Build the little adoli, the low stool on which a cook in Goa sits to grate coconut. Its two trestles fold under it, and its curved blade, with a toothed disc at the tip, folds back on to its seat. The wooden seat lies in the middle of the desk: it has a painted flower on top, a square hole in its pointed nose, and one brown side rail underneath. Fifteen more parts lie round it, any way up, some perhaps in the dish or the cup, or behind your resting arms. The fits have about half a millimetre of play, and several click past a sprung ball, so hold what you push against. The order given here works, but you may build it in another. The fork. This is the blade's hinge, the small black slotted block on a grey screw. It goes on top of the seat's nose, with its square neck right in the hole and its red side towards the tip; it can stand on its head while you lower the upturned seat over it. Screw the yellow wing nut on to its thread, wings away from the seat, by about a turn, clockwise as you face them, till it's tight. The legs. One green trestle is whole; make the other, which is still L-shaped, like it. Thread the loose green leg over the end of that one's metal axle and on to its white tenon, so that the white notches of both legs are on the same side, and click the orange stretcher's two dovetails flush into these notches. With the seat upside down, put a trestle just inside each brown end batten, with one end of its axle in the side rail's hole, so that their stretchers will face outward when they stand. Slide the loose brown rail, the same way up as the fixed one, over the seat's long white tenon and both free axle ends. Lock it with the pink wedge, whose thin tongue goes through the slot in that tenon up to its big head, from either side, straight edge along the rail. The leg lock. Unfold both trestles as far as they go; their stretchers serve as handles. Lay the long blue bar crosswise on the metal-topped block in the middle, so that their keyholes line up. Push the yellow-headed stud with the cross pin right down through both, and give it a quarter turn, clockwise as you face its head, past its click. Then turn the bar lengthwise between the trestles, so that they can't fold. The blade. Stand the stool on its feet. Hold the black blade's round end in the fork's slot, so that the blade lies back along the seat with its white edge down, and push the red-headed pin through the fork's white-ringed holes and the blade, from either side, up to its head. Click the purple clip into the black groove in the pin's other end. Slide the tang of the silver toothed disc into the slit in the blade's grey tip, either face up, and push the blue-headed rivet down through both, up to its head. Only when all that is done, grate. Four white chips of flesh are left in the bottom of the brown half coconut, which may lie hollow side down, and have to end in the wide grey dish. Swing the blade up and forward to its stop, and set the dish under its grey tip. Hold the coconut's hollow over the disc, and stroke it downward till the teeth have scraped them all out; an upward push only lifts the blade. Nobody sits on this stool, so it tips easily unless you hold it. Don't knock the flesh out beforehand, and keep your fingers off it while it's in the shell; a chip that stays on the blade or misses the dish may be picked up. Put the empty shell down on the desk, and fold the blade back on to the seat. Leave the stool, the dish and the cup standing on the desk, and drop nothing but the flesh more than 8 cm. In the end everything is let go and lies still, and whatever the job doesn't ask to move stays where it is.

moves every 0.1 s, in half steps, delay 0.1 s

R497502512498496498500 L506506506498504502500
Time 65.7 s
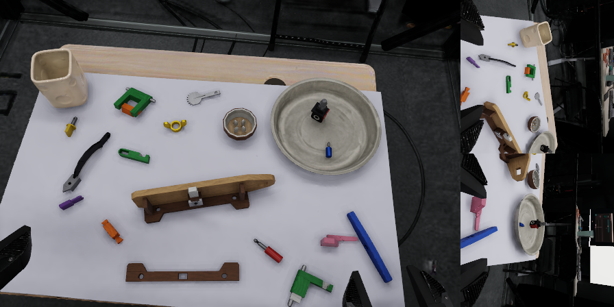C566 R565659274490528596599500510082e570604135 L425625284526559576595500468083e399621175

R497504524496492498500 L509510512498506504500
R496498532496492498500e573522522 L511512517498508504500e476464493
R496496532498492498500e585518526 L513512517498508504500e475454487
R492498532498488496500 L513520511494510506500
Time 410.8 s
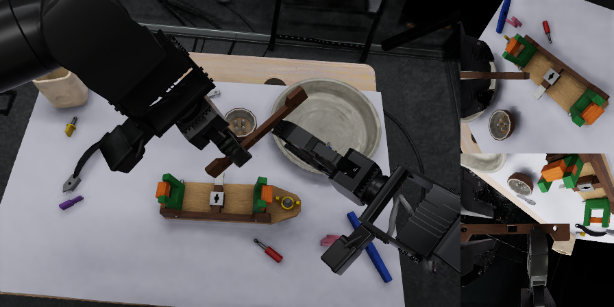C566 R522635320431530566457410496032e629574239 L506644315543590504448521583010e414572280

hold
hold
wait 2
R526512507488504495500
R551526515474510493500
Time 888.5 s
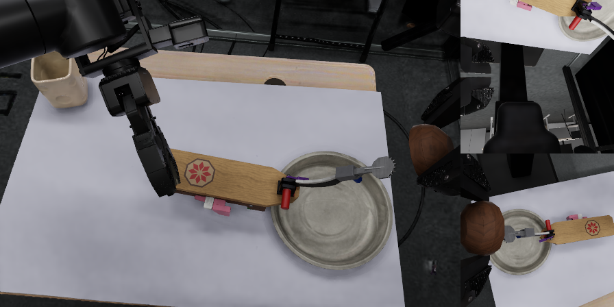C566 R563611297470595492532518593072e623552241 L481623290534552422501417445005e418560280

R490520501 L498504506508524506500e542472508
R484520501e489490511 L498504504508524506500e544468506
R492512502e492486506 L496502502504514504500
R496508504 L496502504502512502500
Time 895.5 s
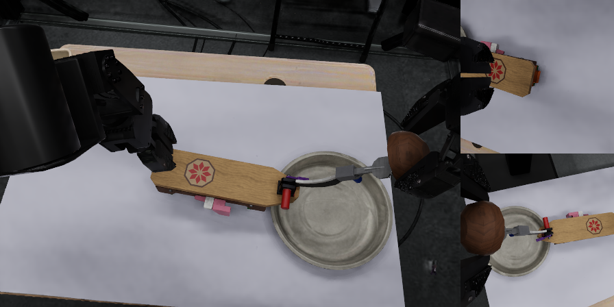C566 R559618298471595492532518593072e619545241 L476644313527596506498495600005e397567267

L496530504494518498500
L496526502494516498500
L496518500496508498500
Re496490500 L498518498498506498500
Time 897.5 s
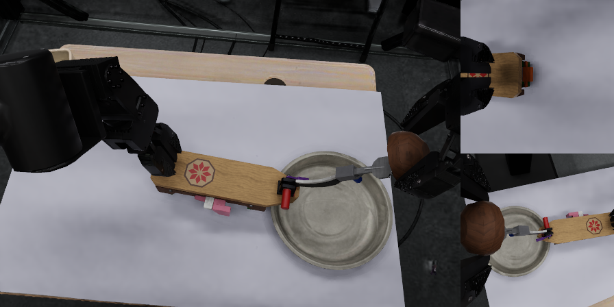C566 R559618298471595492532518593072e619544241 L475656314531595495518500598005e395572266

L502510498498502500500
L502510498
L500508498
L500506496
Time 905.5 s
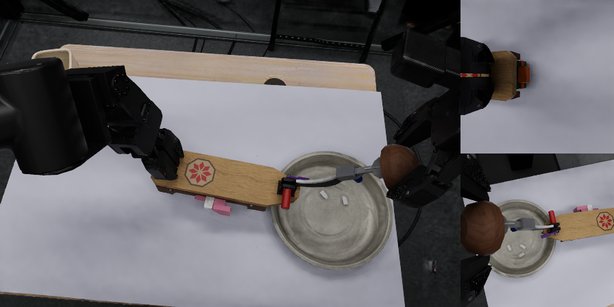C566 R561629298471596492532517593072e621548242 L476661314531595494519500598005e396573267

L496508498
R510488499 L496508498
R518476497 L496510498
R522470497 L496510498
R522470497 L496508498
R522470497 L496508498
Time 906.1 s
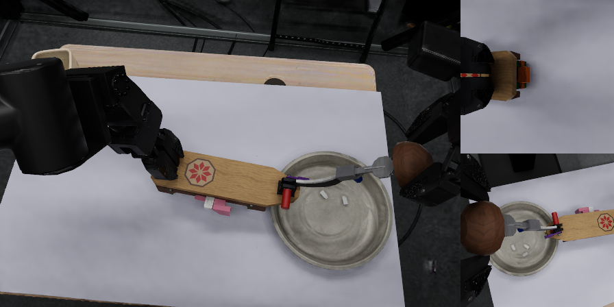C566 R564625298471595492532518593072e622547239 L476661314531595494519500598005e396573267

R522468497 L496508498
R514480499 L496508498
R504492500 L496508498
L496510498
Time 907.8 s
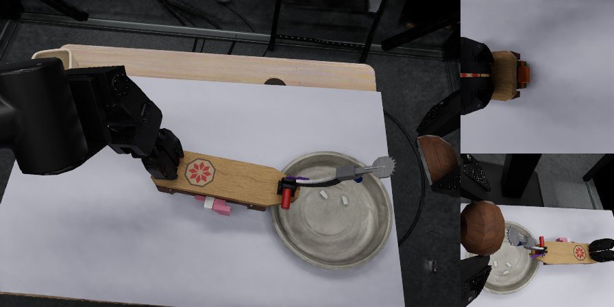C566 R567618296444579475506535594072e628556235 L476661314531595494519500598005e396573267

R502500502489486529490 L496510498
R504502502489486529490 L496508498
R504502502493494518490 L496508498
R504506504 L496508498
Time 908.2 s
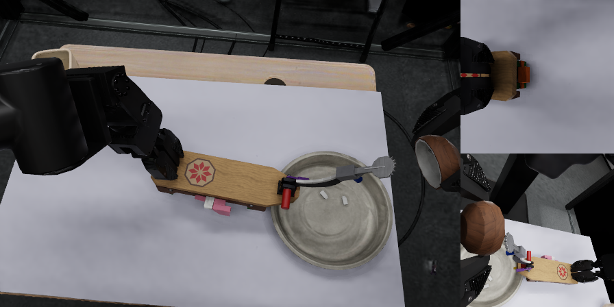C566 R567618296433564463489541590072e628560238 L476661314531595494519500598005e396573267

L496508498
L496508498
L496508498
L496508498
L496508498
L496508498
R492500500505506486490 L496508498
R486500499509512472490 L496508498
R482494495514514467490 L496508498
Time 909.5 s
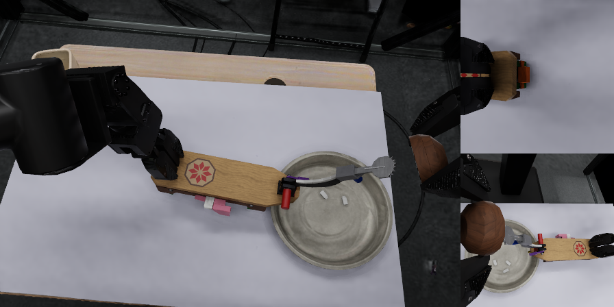C566 R563618297450585480516531594072e626553235 L476661314531595494519500598004e396573267

R484496495512514467490 L496508498
R484498497509512472490e477474521 L496508498
R486500497507508480490e479484521 L496508498
R488504497505504488490 L496510498
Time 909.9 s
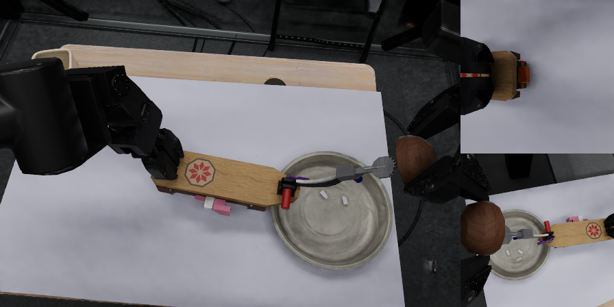C566 R560618296469595492532519593072e622546238 L476661314531595494519500598004e396573267

R492506500 L496510498
R490508499 L496508498
R490510499 L496508498
R492510502 L496508498
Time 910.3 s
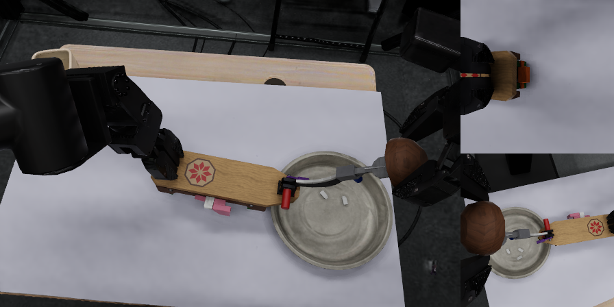C566 R558619296471595493532517593072e620545240 L476661314531595494519500598004e396573267

R496506500 L496508498
L496508498
L496508498
L496508498
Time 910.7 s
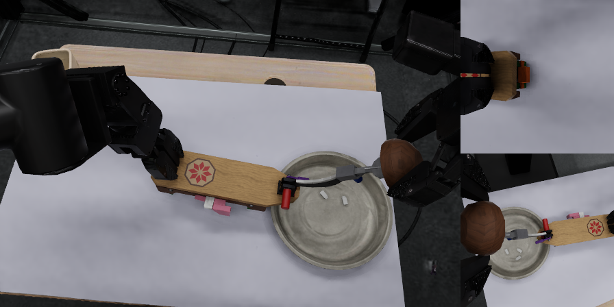C566 R557620296471595493532517593072e619545241 L476661314531595494519500598004e396573267

L496508498
L496508498
L496508498
L496508498
R496504502 L496508498
R492508504 L496508498
R492510504 L496508498
R492510504 L496508498
R490510503 L496508498
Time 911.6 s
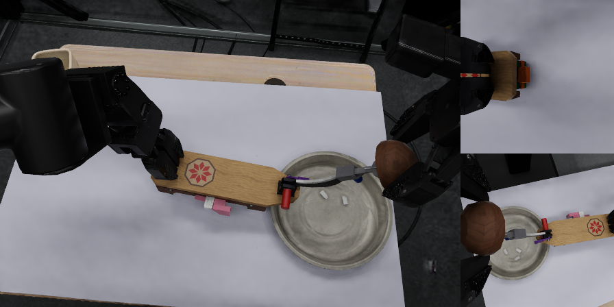C566 R556622297472596493532517593072e619545242 L476661314531595494519500598004e396573267

R490510503498500502490 L496508498
R494506502 L496508498
L496508498
L496508498
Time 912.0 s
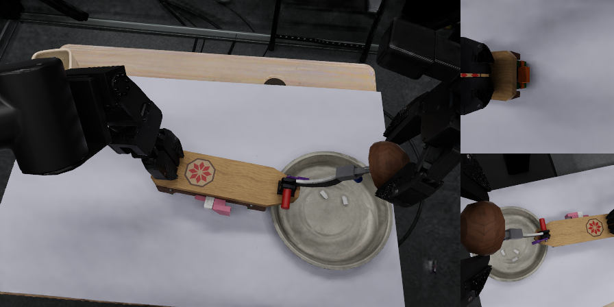C566 R554623297471595492532518593072e618546244 L476661314531595494519500598004e396573267

L496508498
L496508498
L496508498
L496508498
L496508498
R504504500 L496508498
R508508498 L496508498
R510508499 L496508498
R510510497 L496508498
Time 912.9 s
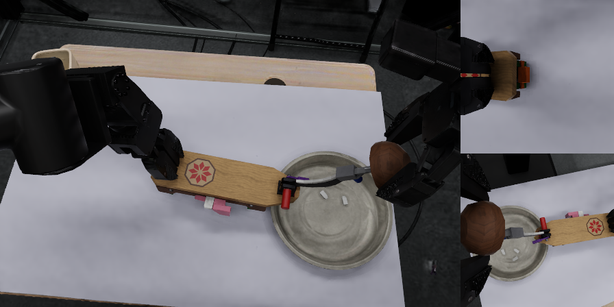C566 R555624297471595492532518593072e619546243 L476661314531595494519500598004e396573267

R510510499 L496508498
R508510496 L496508498
R508508496 L496508498
R510510497 L496508498
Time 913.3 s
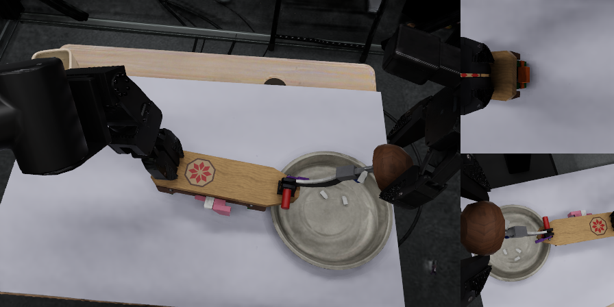C566 R557626297471595492532518593072e620547243 L476661314531595494519500598004e396573267

R508508498 L496508498
R508510496 L496508498
R510510497 L496508498
R510510497 L496508498
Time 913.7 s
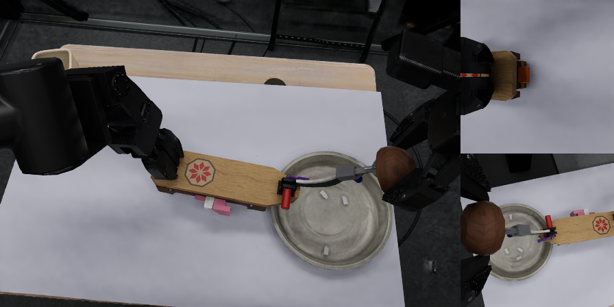C566 R558628297471595492532518593072e621548242 L476661314531595494519500598004e396573267

R504504498 L496508498
L496508498
L496508498
L496508498
L496508498
L496508498
L496508498
L496510498
R512490499 L496508498
R522478497 L496508498
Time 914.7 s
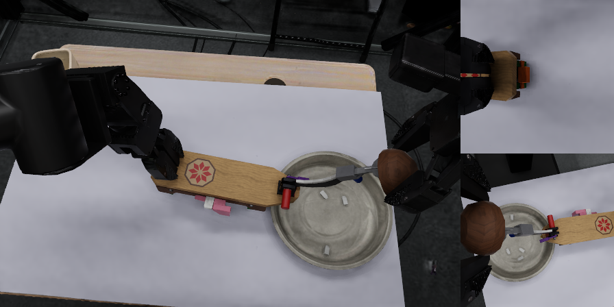C566 R560628296471595492532518593072e622549241 L476661314531595494519500598004e396573267

R526472497 L496508498
R526472497 L496508498
R526472497 L496508498
R526472497 L496508498
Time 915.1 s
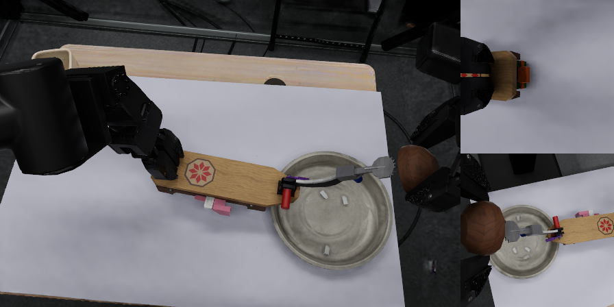C566 R565622295471595491532518593072e624548237 L476661314531595494519500598004e396573267

R514482499 L496508498
R504494500 L496508498
L496508498
L496508498
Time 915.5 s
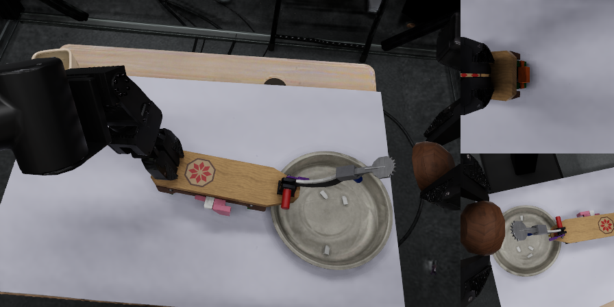C566 R567620295471595492532518593072e625549234 L476661314531595494519500598004e396573267

L496508498
L496508498
L496508498
L496508498
R505504482506486496490 L496508498
R510510464510472491490 L496508498
R510514452511466489490 L496508498
R510516452512466491490 L496508498
R510518452512466491490 L496508498
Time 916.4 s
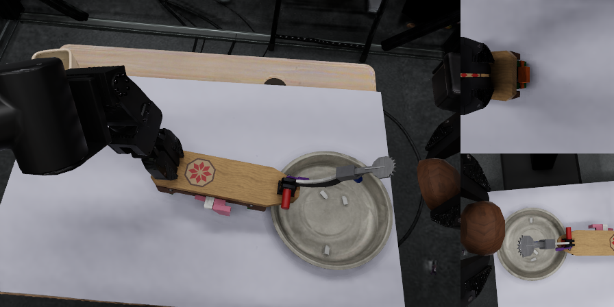C566 R570622289478597494515509598072e628551228 L476661314531595494519500598004e396573267

R508518452510464491490 L496508498
R506522456513464489490 L496508498
R504526460513464489490 L496508498
R502526464510466491490 L496508498
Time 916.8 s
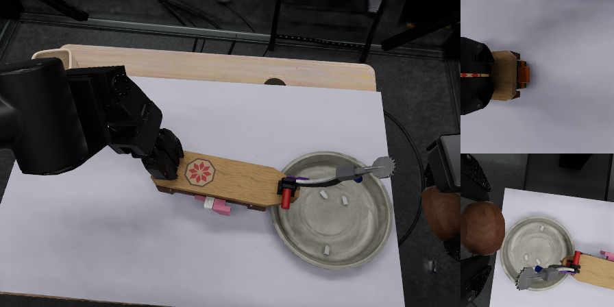C566 R572626280488599500486498599072e634561219 L476661314531595494519500598004e396573267

R502526468510468491490e515562471 L496510498
R499530472510468491490 L496508498
R495532472510468493490 L496508498
R497534474508468492490 L496508498
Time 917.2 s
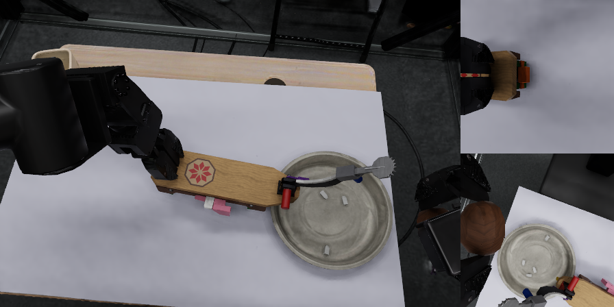C566 R573631275495600508464491593072e636573213 L476661314531595494519500598004e396573267

R495538476508466490490 L496508498
R495538478510466491490 L496508498
R495538476510468491490 L496508498
R495538476508468490490 L496508498
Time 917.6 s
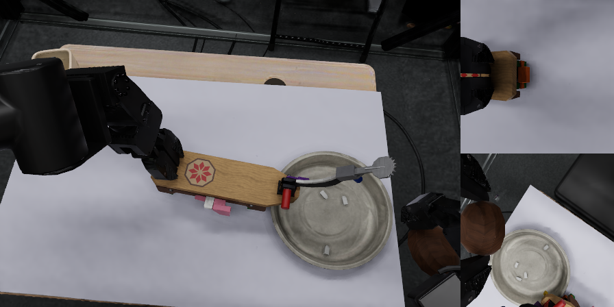C566 R573637272499599515444487582072e637584206 L476661314531595494519500598004e396573267

R495538476508468490490 L496508498
R495538480508468492490e492522452 L496508498
R495540480508468492490e492510452 L496508498
R501540482510468491490 L496508498
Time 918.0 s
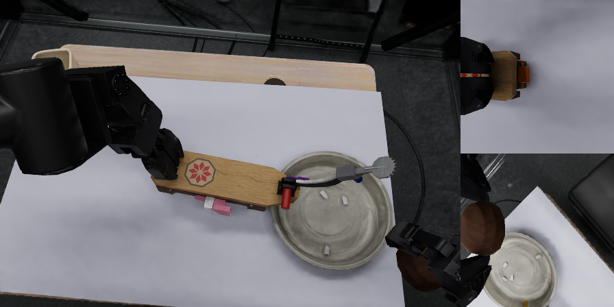C566 R572645269501597523425485565072e635592197 L476661314531595494519500598004e396573267

R497542482510468491490 L496508498
R497546486510468491490 L496508498
R495550484508466490490 L496508498
R497550486508466490490e492496466 L496508498
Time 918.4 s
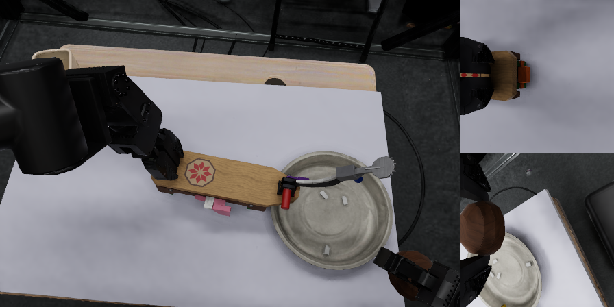C566 R572653267502594533411487543072e633595187 L476661314531595494519500598004e396573267

R497550488510468491490 L496508498
R499550488509470488490 L496508498
R497552486508468490490 L496508498
R497552488508468490490 L496508498
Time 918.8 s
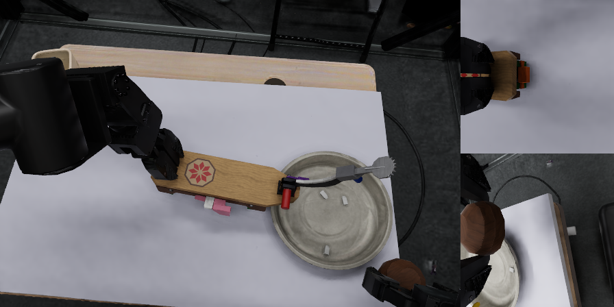C566 R571662266500591542402492519071e631595181 L476661314531595494519500598004e396573267

R499552486508468490490 L496508498
R495550488508470492490 L496508498
R497548488506474492490e497490486 L496508498
R497532488502484496490e502488498 L496508498
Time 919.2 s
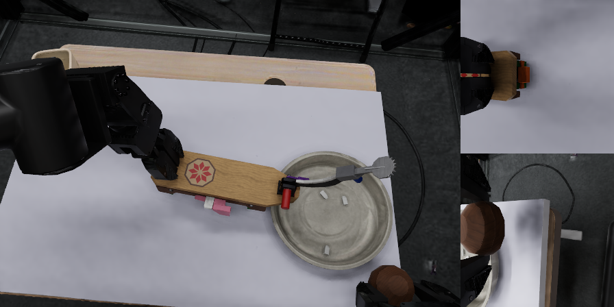C566 R571672265496587550400498496071e629595176 L476661314531595494519500598004e396573267

R499528490498492498490 L496508498
R500528498 L496508498
R498528498500496500490 L496508498
R498516498 L496508498
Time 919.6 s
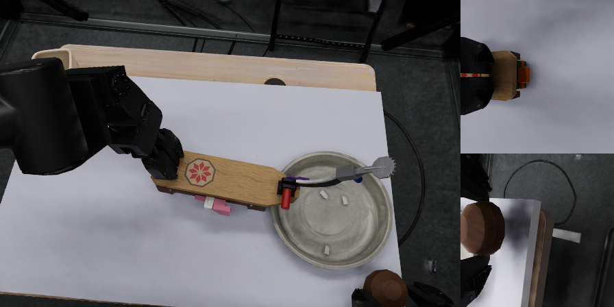C566 R570677264495586550401500489071e629594177 L476661314531595494519500598004e396573267

R500514498 L496508498
R500516500 L496508498
R500516502 L496508498
R500516502 L496508498
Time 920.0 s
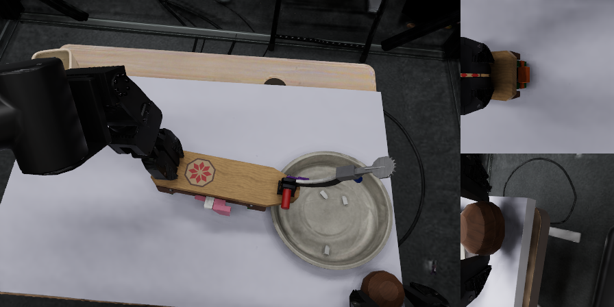C566 R570680264494586550401500489071e630594177 L476661314531595494519500598004e396573267

R500516502 L496508498
R500512500 L496508498
R500506500e505492512 L496508498
Re505492510 L496508498
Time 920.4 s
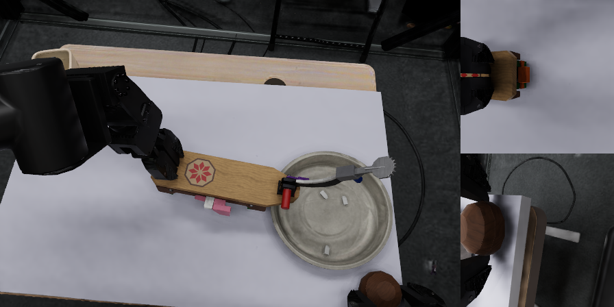C566 R570683264494586550401500489071e630595179 L476661314531595494519500598004e396573267

L496508498
L496508498
L496508498
L496508498
L496508498
L496508498
R500504500 L496508498
R500510500 L496508498
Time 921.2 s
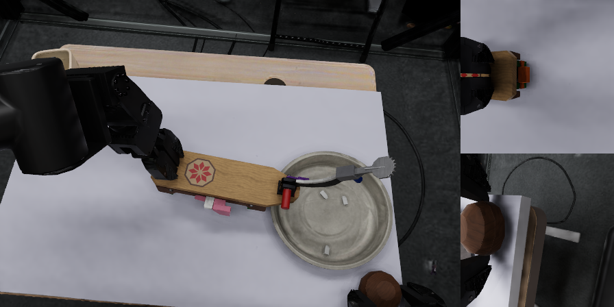C566 R570683264494586550401500489071e631594180 L476661314531595494519500598004e396573267

R500512500 L496508498
R498512500 L496508498
R498512500 L496508498
R500500500 L496508498
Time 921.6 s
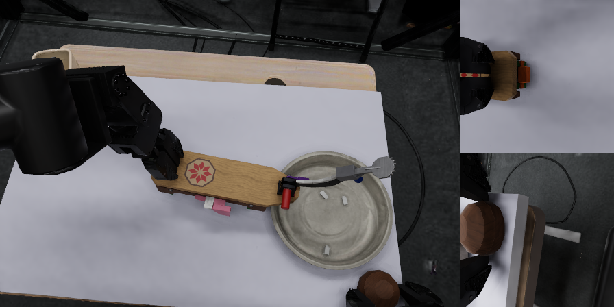C566 R570685265494586551401500488071e631594181 L476661314531595494519500598004e396573267

R500500500500500500490 L496508498
L496508498
L496508498
L496508498
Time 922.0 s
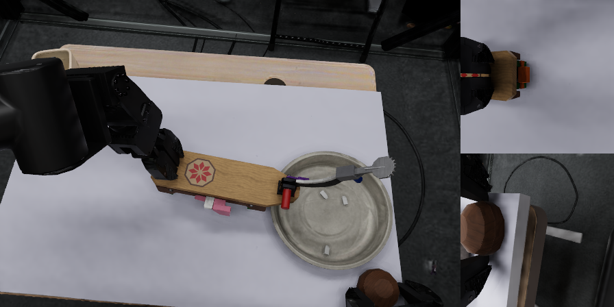C566 R570685265494586551401500488071e631594181 L476661314531595494519500598004e396573267

L496508498
R498502498500500500514 L496508498
R498502498500500500512 L496508498
R500502498498500500511 L496508498
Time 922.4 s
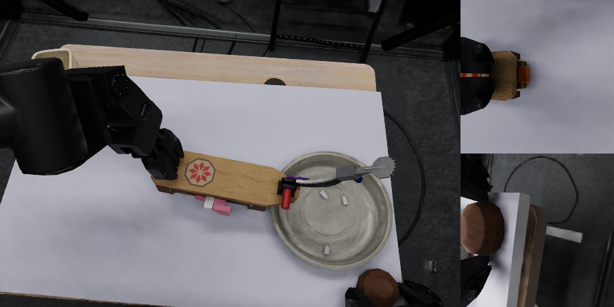C566 R570685265494586551401500488076e631594181 L476661314531595494519500598004e396573267

R502498502500500500507 L496508498
R502498504 L496508498
L496508498
L496508498
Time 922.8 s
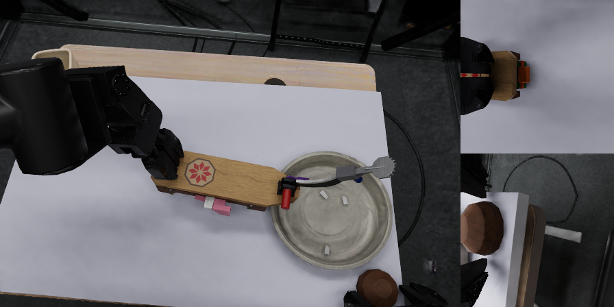C566 R570685265494586551401500488083e631594180 L476661314531595494519500598004e396573267

L496508498
L496508498
L496508498
L496508498
L496508498
L496508498
L496508498
L496508498
L496508498
R503462480498502502500 L496508498
R506424460496502504500 L496508498
R501434476489504513500 L496508498
R502462504483508519500e513476517 L496508498
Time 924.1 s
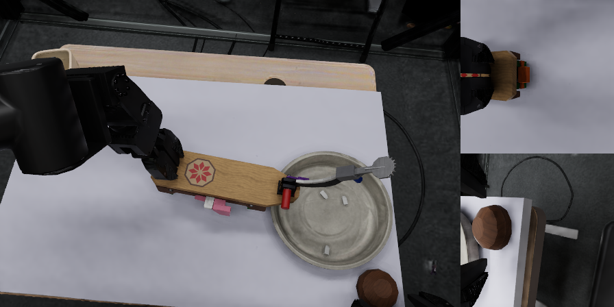C566 R570677260491587548401495490083e628592173 L476661314531595494519500598004e396573267

R507476524479510521500e527482551 L496508498
R505480526477512523500 L496508498
R508482530477512523500 L496508498
R507482526477512525500 L496508498
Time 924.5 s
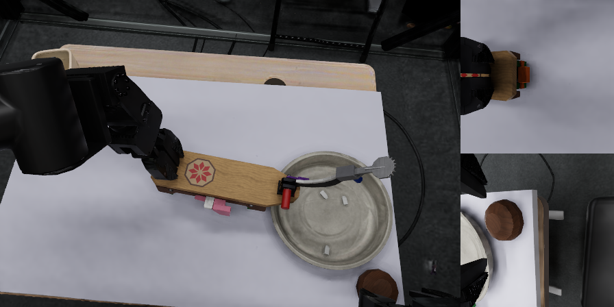C566 R568671262478592533403477500083e632588180 L476661314531595494519500598004e396573267

R507482526477514525500 L496508498
R503482524475514525500 L496508498
R503484524477512525500 L496508498
R503484524477512525500 L496508498
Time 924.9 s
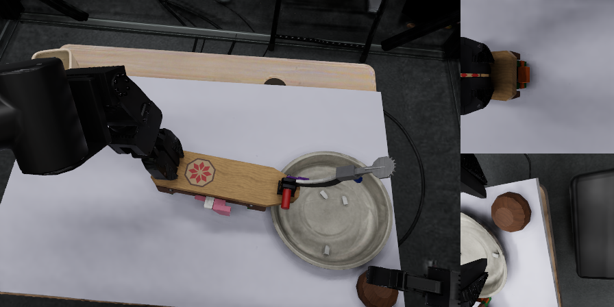C566 R568667267461590518411458516083e635585192 L476661314531595494519500598004e396573267

R503484522475512525460 L496508498
R503484524475512527460 L496508498
R503484522475514527460 L496508498
R503486520473514525469 L496508498
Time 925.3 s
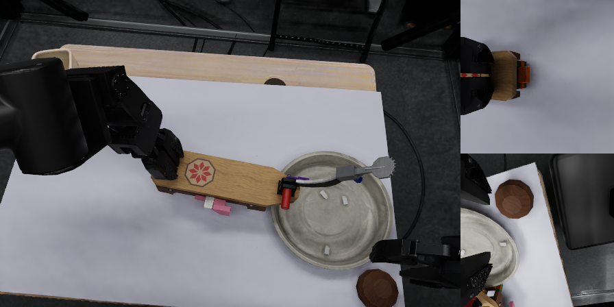C566 R567663271446584507421447530059e637583201 L476661314531595494519500598004e396573267

R501486518473512525486 L496508498
R501488518473512527495 L496508498
R501488518473512527500 L496508498
R503488518473512525500 L496508498
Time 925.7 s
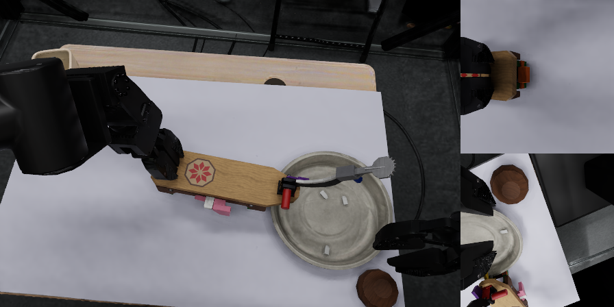C566 R566659275431572497435440547037e637581212 L476661314531595494519500598004e396573267

R503488518473514525500 L496508498
R501490518473514527500 L496508498
R501490516473512527500 L496508498
R503492516473512525500e488526541 L496508498
